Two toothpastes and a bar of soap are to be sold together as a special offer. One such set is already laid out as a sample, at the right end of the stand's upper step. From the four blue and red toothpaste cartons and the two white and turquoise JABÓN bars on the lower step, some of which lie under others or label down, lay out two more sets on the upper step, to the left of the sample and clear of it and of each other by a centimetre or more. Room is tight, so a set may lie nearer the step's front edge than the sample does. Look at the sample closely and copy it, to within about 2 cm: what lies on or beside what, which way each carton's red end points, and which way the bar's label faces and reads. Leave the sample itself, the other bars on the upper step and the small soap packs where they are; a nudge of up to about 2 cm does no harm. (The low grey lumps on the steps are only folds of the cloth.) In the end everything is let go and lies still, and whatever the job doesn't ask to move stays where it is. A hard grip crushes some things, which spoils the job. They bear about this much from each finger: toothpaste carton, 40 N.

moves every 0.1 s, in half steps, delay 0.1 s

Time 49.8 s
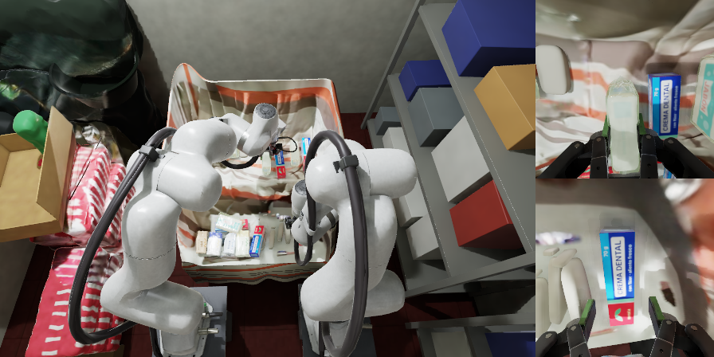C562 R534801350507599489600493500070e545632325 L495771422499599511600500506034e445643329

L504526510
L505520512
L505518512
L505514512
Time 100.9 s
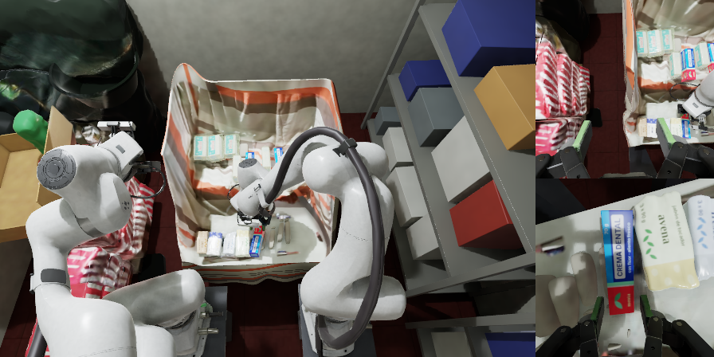C562 R485801351508592461401513511050e543647340 L406681358497586551600500504083e443642212

hold
R502502496498500498500
R502504494494500494500
R502510492496500496500
R498516494
R496522496
R498526494
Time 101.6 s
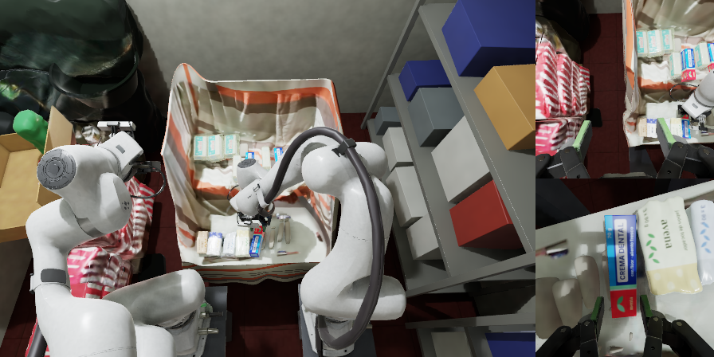C562 R486800350510591460402515510050e543648340 L406681358497586551600500504083e443642212

R500532494
R500534494
R498536494
R498538494
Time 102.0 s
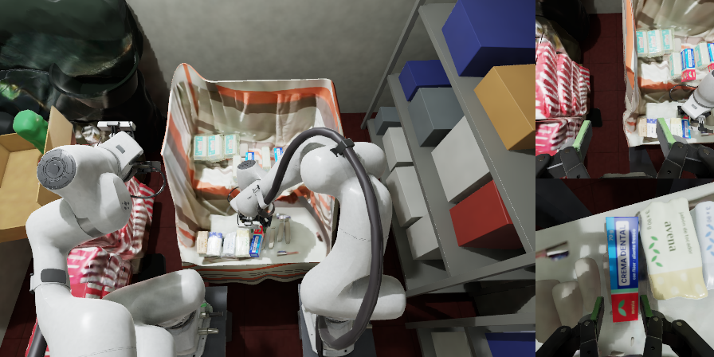C562 R487802349511590459402516509050e542648340 L406681358497586551600500504083e443642212

R494536498
R494538498
R494538500
R494540500
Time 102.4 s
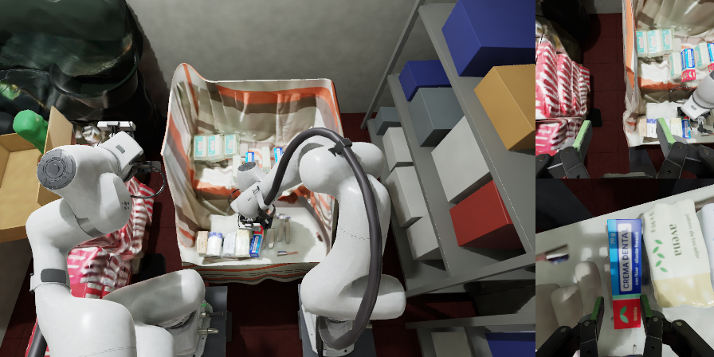C562 R487804347511590458402517509050e542649341 L406681358497586551600500504083e443642212

R494536502
R494532504
R494528506
R494526506
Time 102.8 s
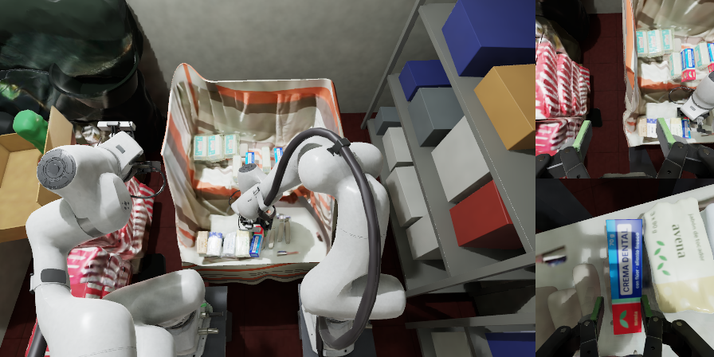C562 R487805347511590458402516509050e541650342 L406681358497586551600500504083e443642212

R494522504
R494516502
R496508502
R496502504
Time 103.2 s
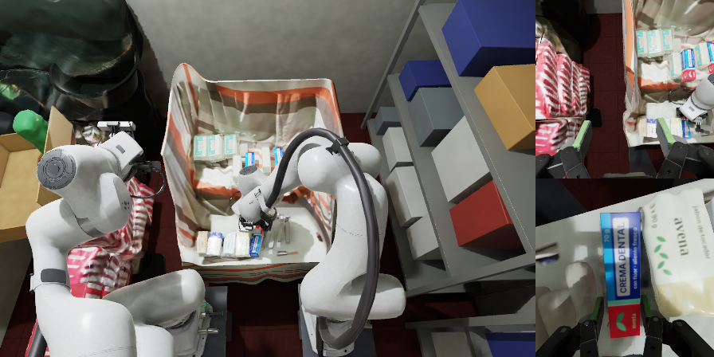C562 R487808347510591459402515510050e541652343 L406681358497586551600500504083e443642212

R494500504
R494498502500500500460
R494498502500500500460
R496498502500500500460
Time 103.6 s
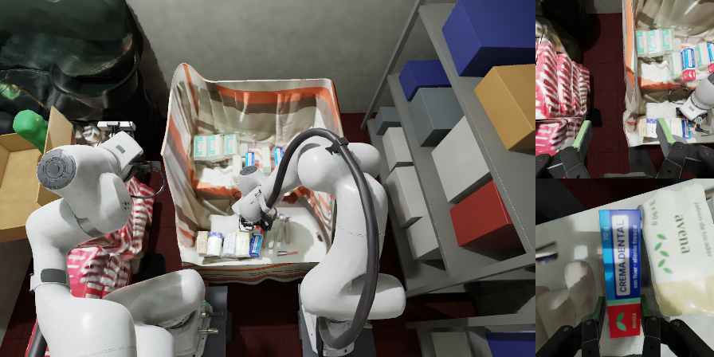C562 R487809347510591460402515510042e541653343 L406681358497586551600500504083e443642212

R500498498498500500464
R504498498498500500464
R504498498498500500464
R504498498
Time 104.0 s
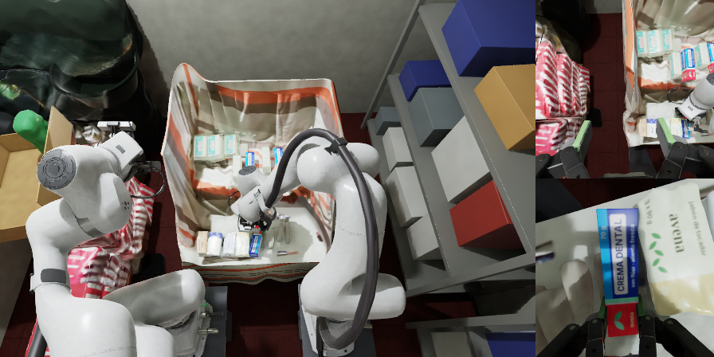C562 R486809348510591460402515510036e541653343 L406681358497586551600500504083e443642212

R504498498
R504498498
R504498498
R504498498
R504496498
R504496498
R504496498
R504496498
R504498498
hold
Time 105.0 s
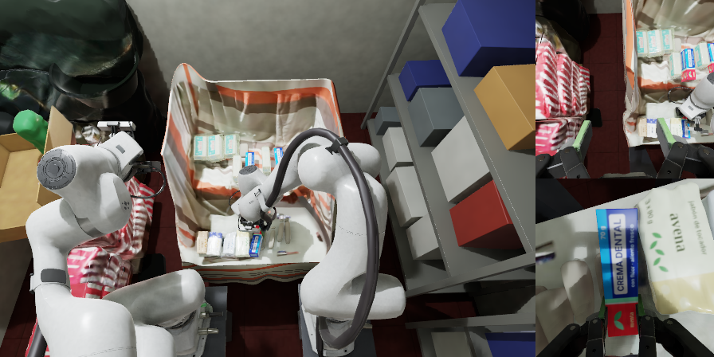C562 R486809348510591459402515511036e542653343 L406681358497586551600500504083e443642212

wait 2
R502486500
R502474500
R506422506
R509374512
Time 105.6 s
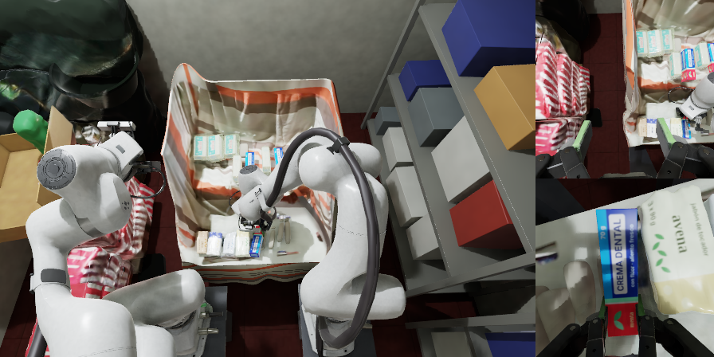C562 R486807347509590458402515510036e543650341 L406681358497586551600500504083e443642212

R513326517513532485490
R523300517525564471490
R531298513536598456490
R536306504542618448490
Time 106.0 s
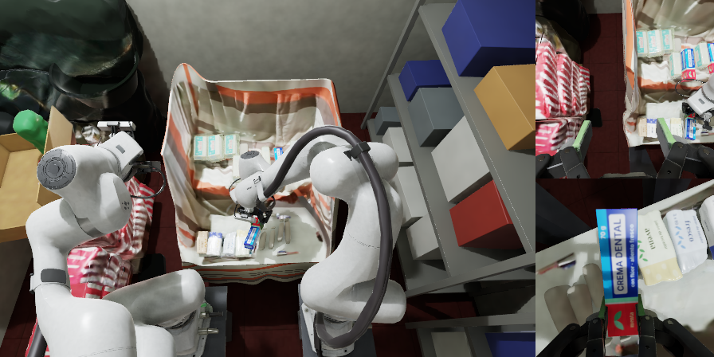C562 R485783352505591458409521535036e545637328 L406681358497586551600500504083e443642212

R540322508543632446490
R545336514544640448490
R550354538544644454490
R551368556542646460490
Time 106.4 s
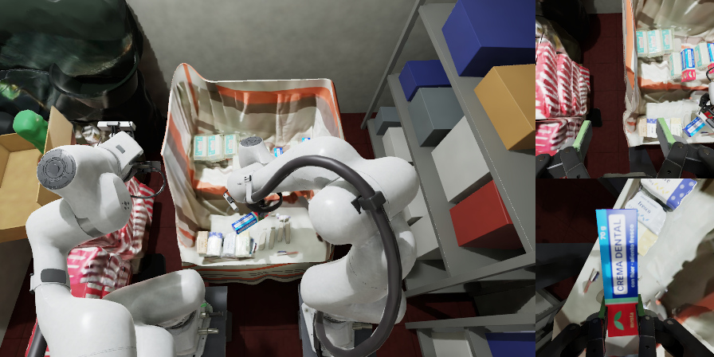C562 R488760355504595470457528586036e541621302 L406681358497586551600500504083e443642212

R552394580540650466490
R553414598539652472490
R552442616535654480490
R546462630533654488490
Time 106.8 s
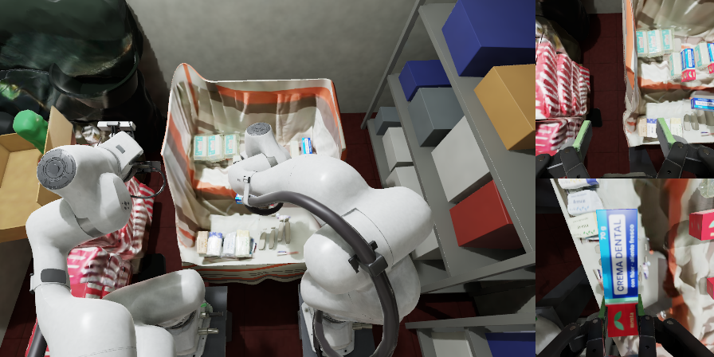C562 R496746367504599485531513594036e539616287 L406681358497586551600500504083e443642212

R543476652534654494490
R542486666534654496490
R539508680530644503490
R537528690526636507490
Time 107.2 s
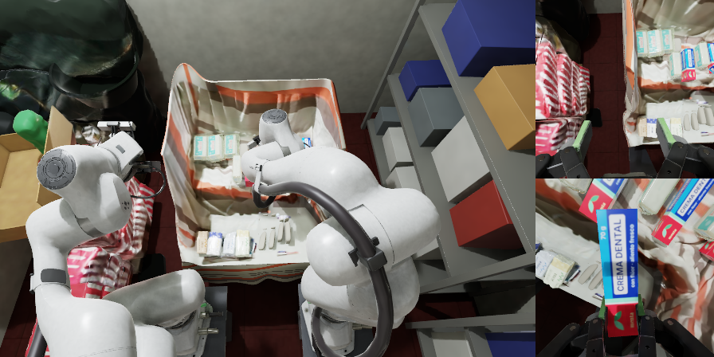C562 R506743386503600498588498548036e542617292 L406681358497586551600500504083e443642212

R526580673518594509490
R517624651512556509490
R499640608506528510490
R481636573504514508490
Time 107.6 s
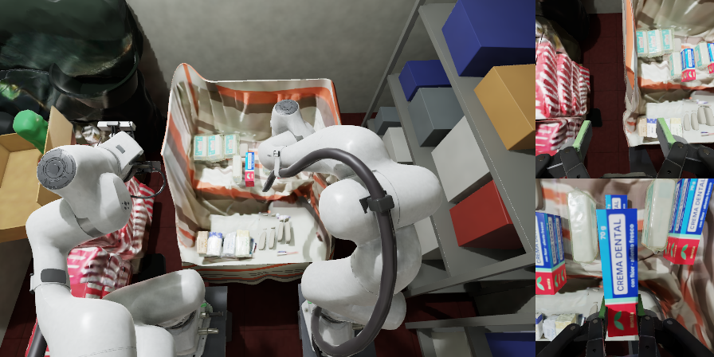C562 R514755406502600505599498511036e549623310 L406681358497586551600500504083e443642212

R472596547504508506490
R470556535506504502490
R473520531510504500490
R479500531510504500490
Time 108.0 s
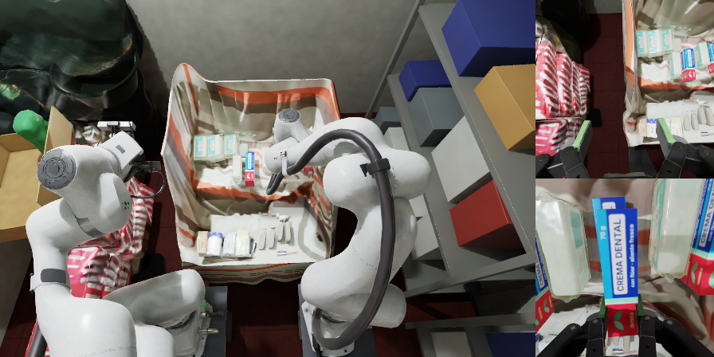C562 R512768408499600502600501509036e552630323 L406681358497586551600500504083e443642212

R485492527510504500490
R487492525510502500490
R489494523510502500490
R489496521510502500490
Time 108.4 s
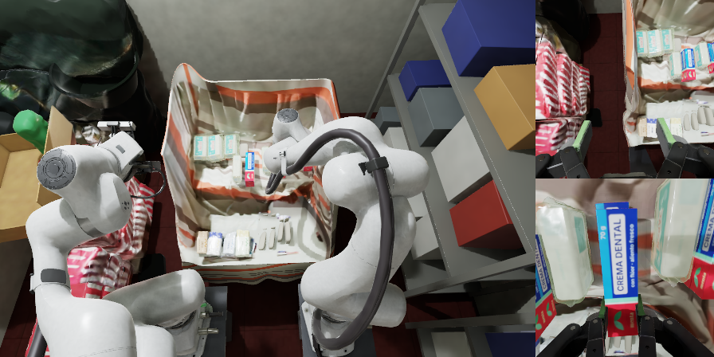C562 R512768409499600503600501509036e552631323 L406681358497586551600500504083e443642212

R491496516508502500490
R492498510
R496500506
hold
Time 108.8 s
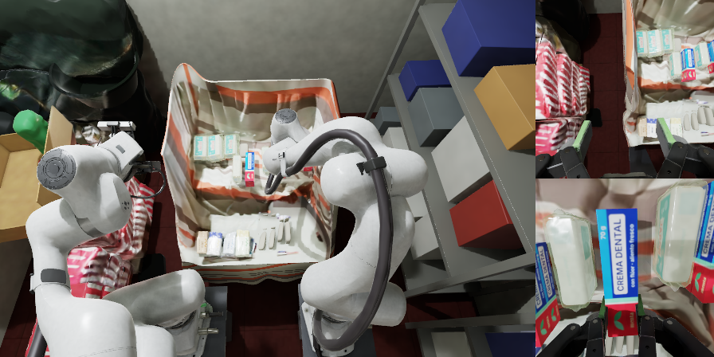C562 R510767411499600506600500508036e551631323 L406681358497586551600500504083e443642212

hold
hold
hold
hold
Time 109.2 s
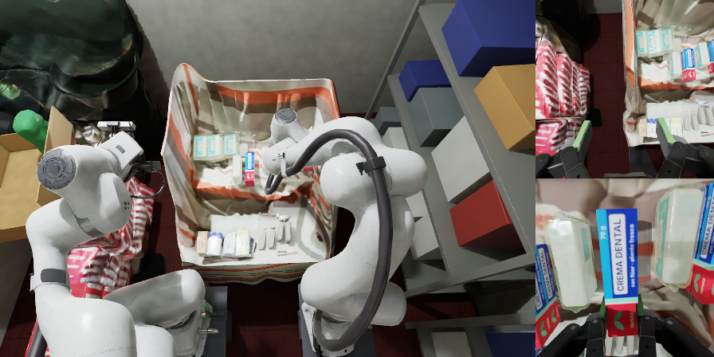C562 R511767412499600507600500508036e551631324 L406681358497586551600500504083e443642212

hold
R500508498
R500516500
R500516500
R500520500
R500522500
R500520500
